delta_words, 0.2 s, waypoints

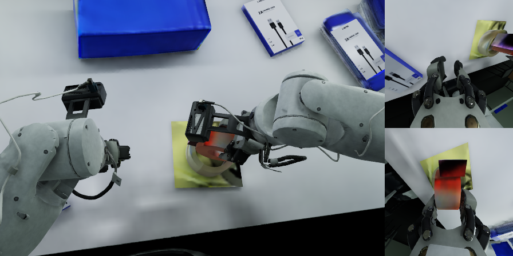R 247 767 229, -19 98 4, 22 1 98, 51. L 25 771 194, 32 92 23, 93 -35 8, 19. Camera 863, 21 93 31, 97 -22 0

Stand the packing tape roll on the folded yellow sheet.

R up 1 away 2 tipaway 0 open 28 L right 0 tipaway 0 open 2
